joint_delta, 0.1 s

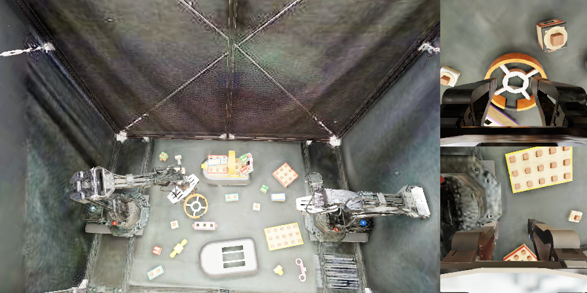R joints -2 -45 45 0 89 88, 2 -335 198, 0 0 -100, -1 100 0, 40. L joints 20 -4 37 -6 55 -115, 76 182 77, -7 -5 -100, 73 -68 -2, 45. Camera -219 19 1228, 44 2 -90, 3 -100 0

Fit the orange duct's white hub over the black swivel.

R500500500500500500501 L428484516526504467501
